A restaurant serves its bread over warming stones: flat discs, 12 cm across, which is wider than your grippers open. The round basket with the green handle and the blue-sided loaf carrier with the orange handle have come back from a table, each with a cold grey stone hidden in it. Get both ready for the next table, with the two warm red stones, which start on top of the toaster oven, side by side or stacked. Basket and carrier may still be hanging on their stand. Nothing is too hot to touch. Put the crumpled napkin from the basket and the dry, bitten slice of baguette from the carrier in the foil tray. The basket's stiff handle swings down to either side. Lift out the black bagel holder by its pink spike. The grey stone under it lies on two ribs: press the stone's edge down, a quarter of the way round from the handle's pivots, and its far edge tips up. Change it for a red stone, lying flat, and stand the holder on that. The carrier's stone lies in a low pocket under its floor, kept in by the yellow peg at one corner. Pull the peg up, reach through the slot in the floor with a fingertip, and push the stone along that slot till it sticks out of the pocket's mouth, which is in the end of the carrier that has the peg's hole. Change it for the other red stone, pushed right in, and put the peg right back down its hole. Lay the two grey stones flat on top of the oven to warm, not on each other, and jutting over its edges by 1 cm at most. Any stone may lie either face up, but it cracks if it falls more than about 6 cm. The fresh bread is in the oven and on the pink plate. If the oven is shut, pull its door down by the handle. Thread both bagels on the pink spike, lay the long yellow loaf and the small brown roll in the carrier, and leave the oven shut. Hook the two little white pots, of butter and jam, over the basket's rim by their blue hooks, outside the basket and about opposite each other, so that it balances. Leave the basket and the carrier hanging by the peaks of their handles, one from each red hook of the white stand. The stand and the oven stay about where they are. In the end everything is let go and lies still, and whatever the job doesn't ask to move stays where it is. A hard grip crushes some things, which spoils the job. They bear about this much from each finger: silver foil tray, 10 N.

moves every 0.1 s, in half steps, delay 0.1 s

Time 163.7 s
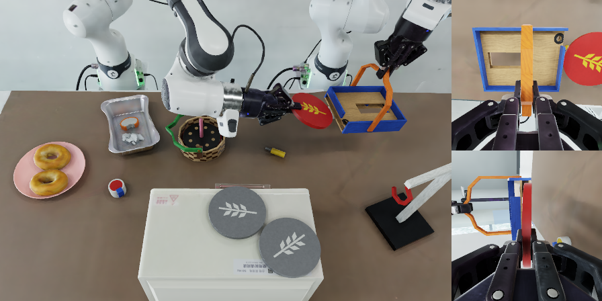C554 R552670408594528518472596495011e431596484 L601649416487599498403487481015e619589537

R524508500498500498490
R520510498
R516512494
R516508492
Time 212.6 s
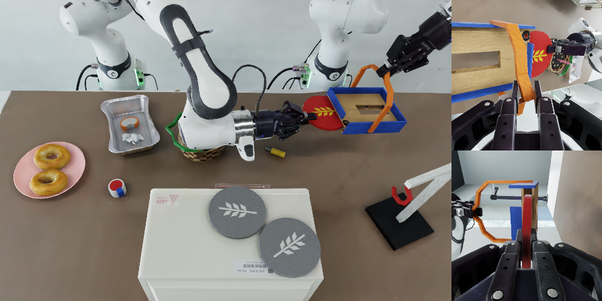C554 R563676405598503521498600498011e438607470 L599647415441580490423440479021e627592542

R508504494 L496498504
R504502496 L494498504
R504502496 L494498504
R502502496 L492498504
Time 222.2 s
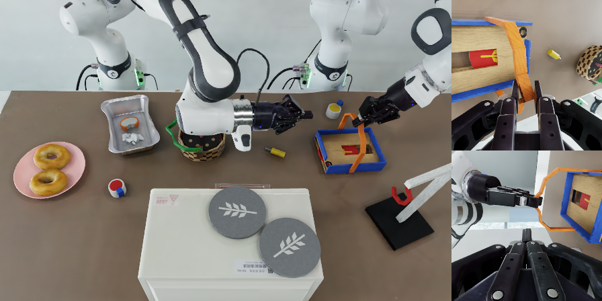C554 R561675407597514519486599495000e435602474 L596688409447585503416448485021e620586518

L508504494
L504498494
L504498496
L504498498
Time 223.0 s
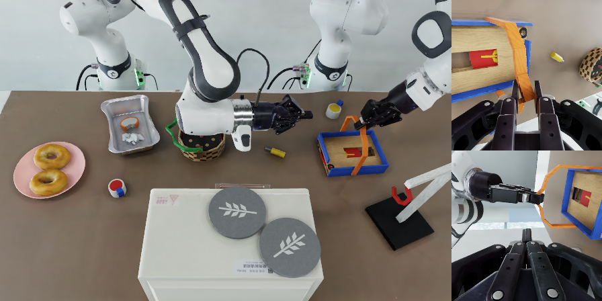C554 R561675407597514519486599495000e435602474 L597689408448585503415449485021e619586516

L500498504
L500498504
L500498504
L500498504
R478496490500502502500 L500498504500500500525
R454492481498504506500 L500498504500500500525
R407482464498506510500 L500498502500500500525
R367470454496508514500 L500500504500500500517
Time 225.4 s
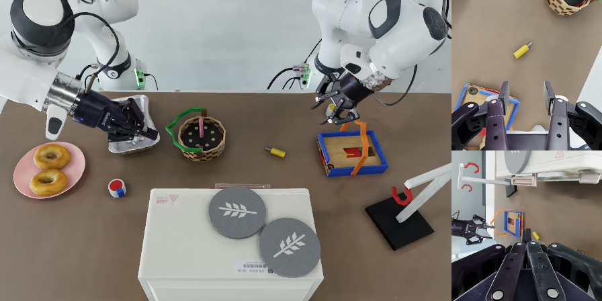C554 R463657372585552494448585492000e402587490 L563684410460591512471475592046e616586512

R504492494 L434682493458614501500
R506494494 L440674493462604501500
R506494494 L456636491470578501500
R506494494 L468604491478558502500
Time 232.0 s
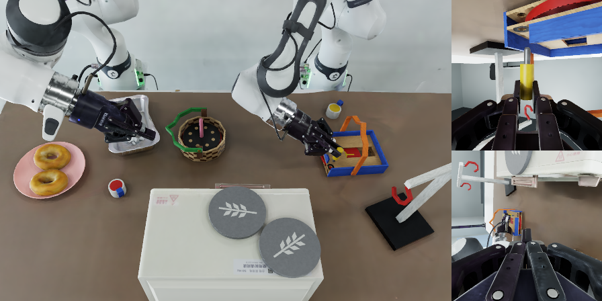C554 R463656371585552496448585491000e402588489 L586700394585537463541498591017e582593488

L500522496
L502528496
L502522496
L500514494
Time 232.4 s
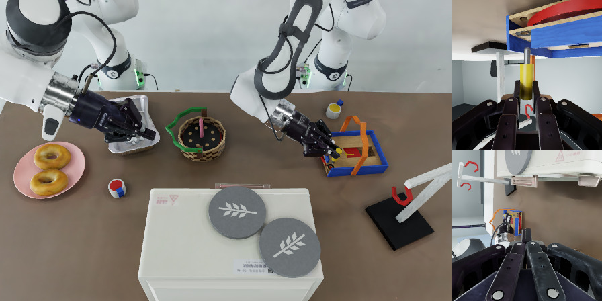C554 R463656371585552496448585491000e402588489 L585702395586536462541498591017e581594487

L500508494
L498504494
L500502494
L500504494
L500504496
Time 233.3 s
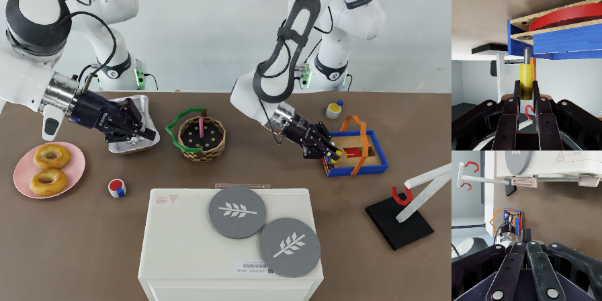C554 R463656371585552496448585491000e402588489 L585704394586535462541499591017e580594486

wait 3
L500504502
L500508502
L500510502
L500512502
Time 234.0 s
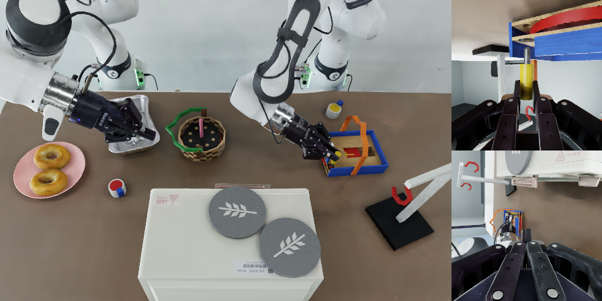C554 R463656371585552496448585491000e402588489 L585704394585535462541499591017e580595486

L500512502
L500512502
L500512502
L500512500
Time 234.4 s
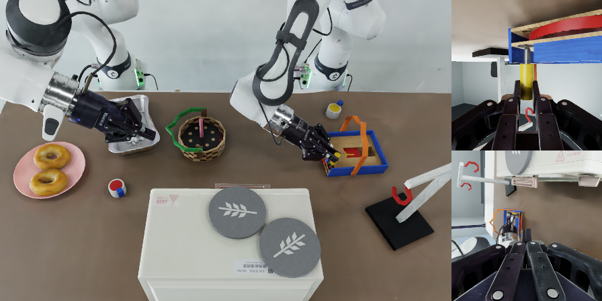C554 R463656371585552496448585491000e402588489 L585706394586535462541499591017e579595485

L500510500
L500510500
L500508502
L500508502
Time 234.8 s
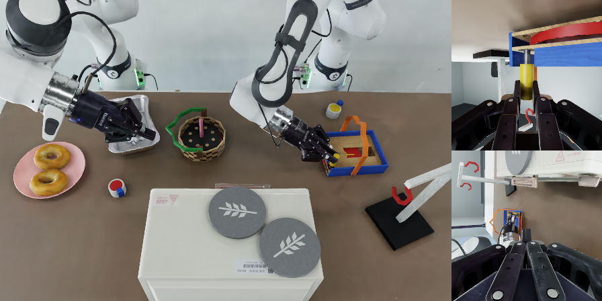C554 R463656371585552496448585491000e402588489 L585707394585535462541499591017e578596484

L502506502
hold
hold
hold
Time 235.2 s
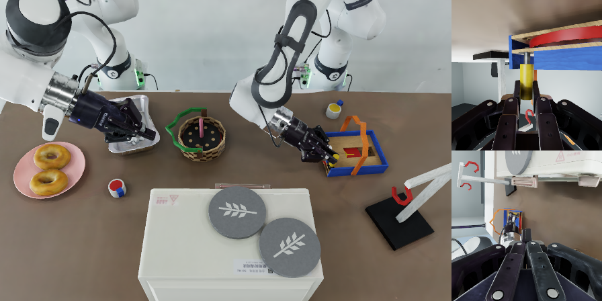C554 R463656371585552496448585491000e402588489 L585708394585535462541499591017e578596484

hold
L502508500
L502516500
L502522500
L502526500
L502520500
L502512500
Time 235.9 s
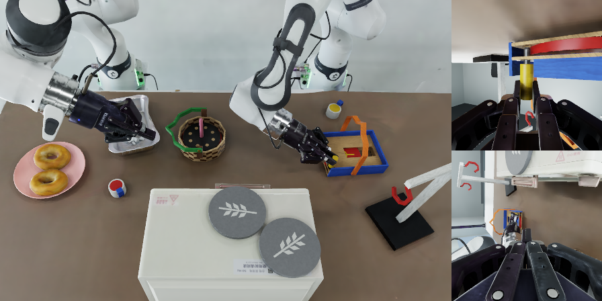C554 R463656371585552496448585491000e402588489 L585710394585535462541499591017e577597483

L500506498
L500502500
L500502500498500500518
L500500500498500500518
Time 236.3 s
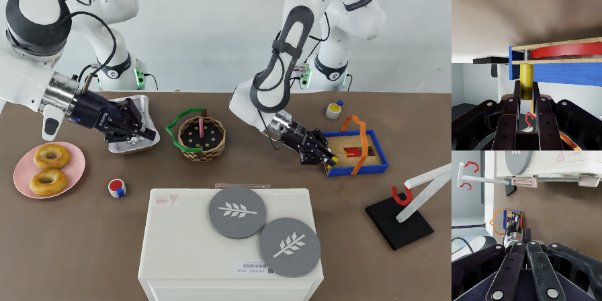C554 R463656371585552496448585491000e402588489 L585711394586535462541499591017e576597482

L500502500500500500518
L500502500500500500511
L480492508
L458482517
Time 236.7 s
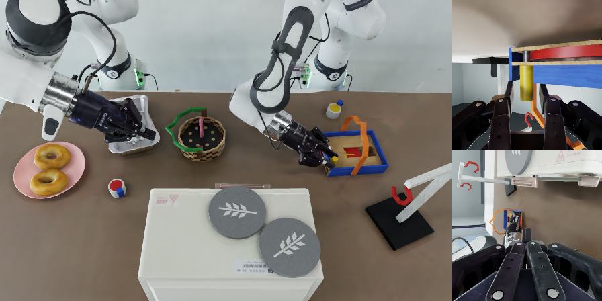C554 R463656371585552496448585491000e402588489 L585712394586535462541499591034e576597482

L437460531498494502500
L429438547498488502500
R524508492496504512500 L461408549496474508500
R550514487492508524500 L499386546494464512500
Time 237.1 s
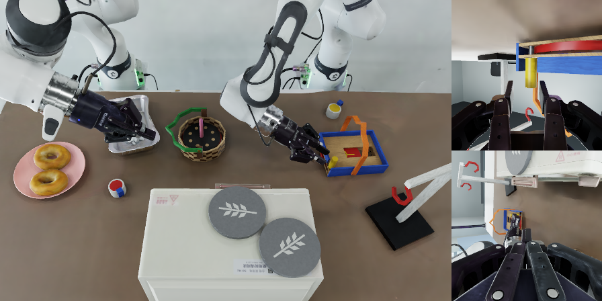C554 R464656371585552495447585491000e403588489 L577707396586535462540501592034e576597484

R598528478483514548500 L543356541492452520500
R634536476479518566500 L573334539492442526500
R662534475475522578500 L597330542489436532500
R667526471471524578500 L609334544489432534500
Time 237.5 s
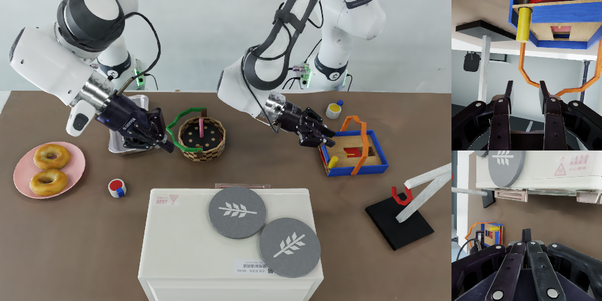C554 R477663366569570484428568489000e407588489 L581688399591538480517511598034e581593488

R621512470477518554500 L579388541496452528500
R605518454479518550500 L595422548496452526500
R561520445483514540500 L561464543500470518500
R581522433479520550500 L587470549496458520500
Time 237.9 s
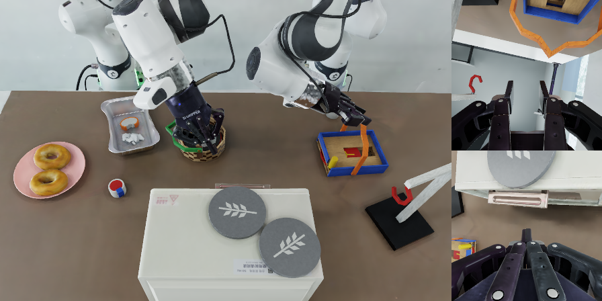C554 R499667366540586468408538489000e416590487 L599669402587549503486520597034e593588494

R571514443483516538500 L561482543498468516500
R595516446481518544500 L593492550492458520500
R603520442479520552500 L621502556488450524500
R591514442479520550500 L645526562484442526500
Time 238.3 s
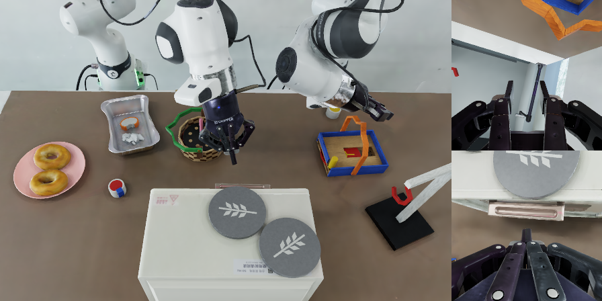C554 R510670363521589460402520492000e425594482 L610668404583553515469523592034e597587496

R581508441479518542500 L657550565480438528500
R547502445484514526500 L637572562478444528500
R513492448488514516500 L613582560480448526500
R491484454490512510500 L569570551484462522500
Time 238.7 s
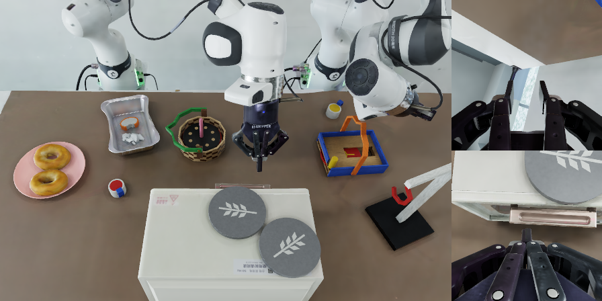C554 R524674361504589454400502495000e438602477 L636673409571562533440528575034e603587496

R481480462492510508500 L537556543488472518500
R482480472492510506500 L505534530492486512500
R484484476494508506500 L488522524496492510500
R490490480496508504500 L478514520498496510500
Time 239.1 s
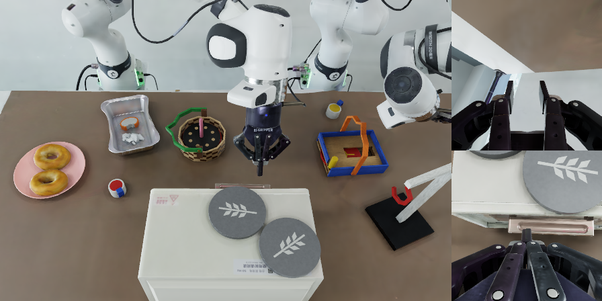C554 R523673358501588452400499497000e440604475 L646680412563567539429529565034e606587496

R494496484 L478512520498498510500
R498502488 L478510518498498510500
R502504494 L480510518498500510500
L482508518500500508500
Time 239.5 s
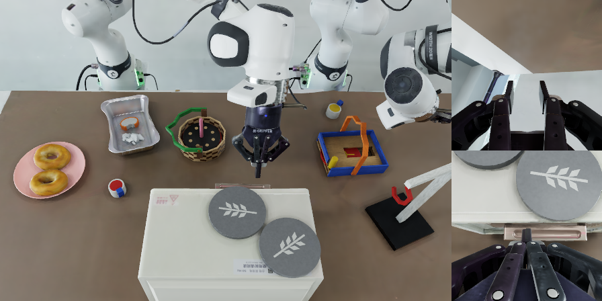C554 R521672355498587451400498500000e441605474 L646681413562568539428528564034e606587496

R502500504 L488502516500500506500
R502498506 L492498512
R500498506 L496496506
R498498504 L498496504
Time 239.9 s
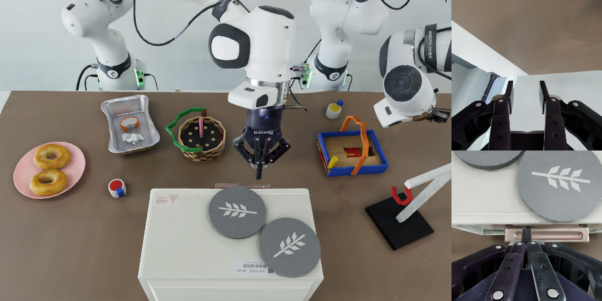C554 R522672355498587451400498500000e441606474 L644682415560570539427527563034e607586497

R498498504
R498498504
R498498504
R498498504
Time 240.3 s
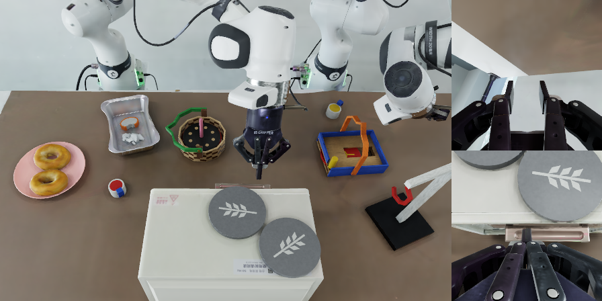C554 R522672355498587451400498500000e441606474 L643682415559571539427526563034e607586499

R498498504 L502502496
R496498504 L502500496
R496498504 L502500496
R496498504 L502500496
R498498504 L502500496
R498500504 L502500496
L502500496
L500500496
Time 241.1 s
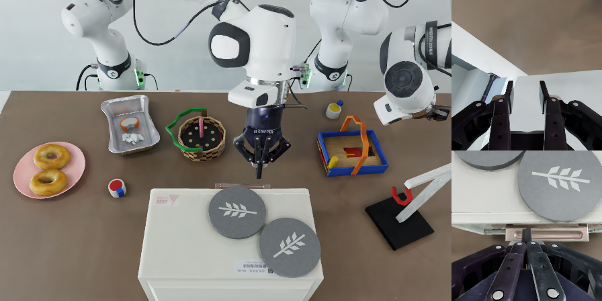C554 R522672355498587451400498500000e441606474 L643682415559571539427526563034e607586499

R498502502 L500500496
R498512496 L500500496
R498522490 L502500496
R498534484 L502500496
R500542476 L502498496
R506542472 L502498496
R511542468
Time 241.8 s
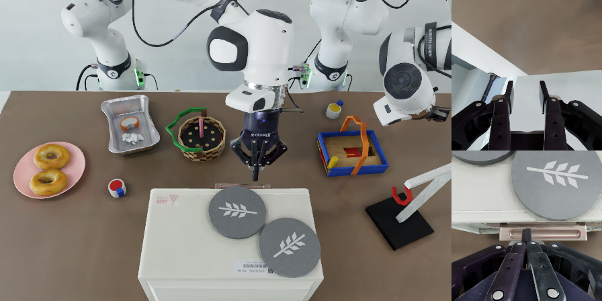C554 R520675355497588452400497501000e441606473 L644682415559570539427526563034e607586498

R514532474
R514522478
R516512482
R516508484
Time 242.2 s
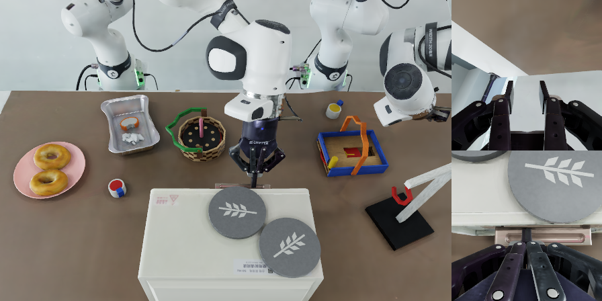C554 R520679354497588452400497501000e442607472 L644682415560570539427527563034e607586498

R514512484
R514518484
R512524484
R510524486
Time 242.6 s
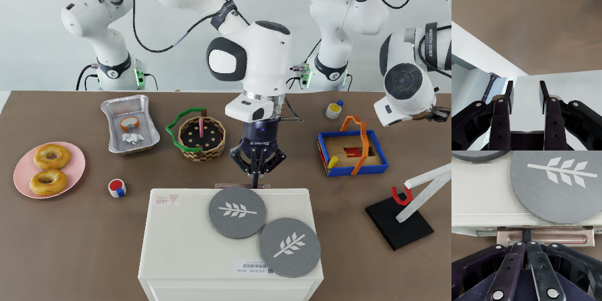C554 R520679353497588452400497501000e442608472 L644682415560570539427526563034e607586498

R508520488
R508514488
R506514496492498498500
R508512504488498498500
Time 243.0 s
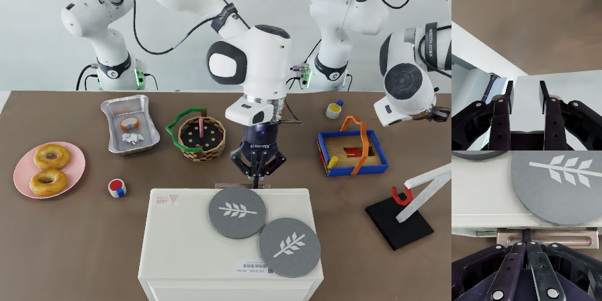C554 R521681352498587451400497500000e442608472 L644682415560570539427526563034e607586498

R506514512484500498500
R504516522484500498500
R498516526482500500500
R495516532484500500500
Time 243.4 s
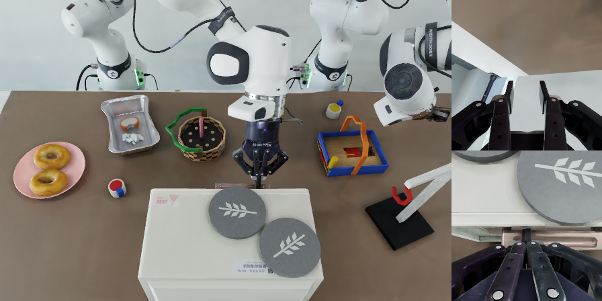C554 R522681352498582443400498500000e442606474 L644682415560570539427526563034e607586498

R493520540482500500500
R493522548480500500500
R493524552478498500500
R493526556476498498500
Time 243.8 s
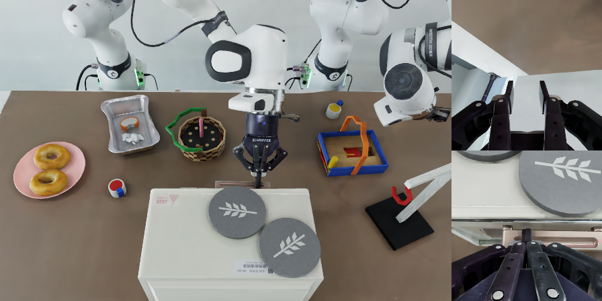C554 R522681356498574433400497500000e442604478 L644682415560570539427526563034e607586498

R493528556476498498500
R493530556476500498500
R493532554478500498500
R493532550476500498500
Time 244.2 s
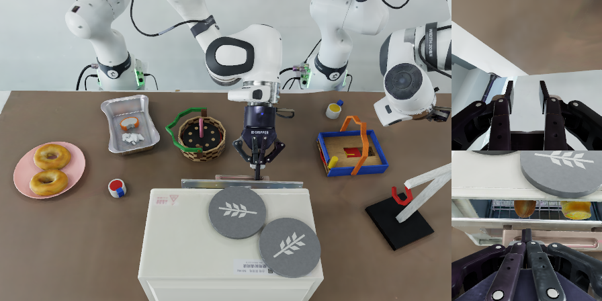C554 R523683362498563422400497500000e442601484 L644682415560570539427526563034e607586498

R493532546476498498500
R493532544476498498500
R493532542476500500500
R491532540476500500500
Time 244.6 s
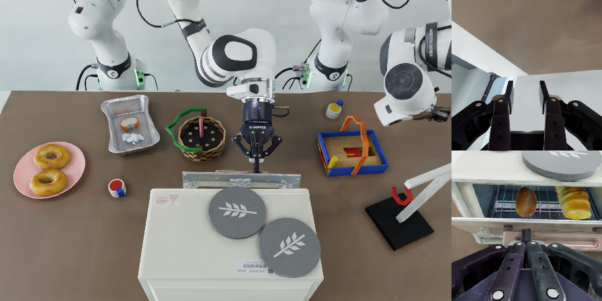C554 R523686367500552415400498499000e443600488 L644682415559570539427526563034e607586498

R491532540474502500500
R491530536474502500500
R491532534486502500500
R493534534498504502500
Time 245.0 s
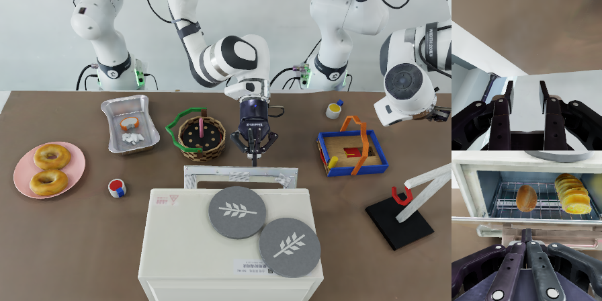C554 R522692375501541409400499498000e445600492 L644682415559570539427526563034e607586498

R493546536514504502500
R493556538526504500500
R493576542538504501500
R495588542546504503500
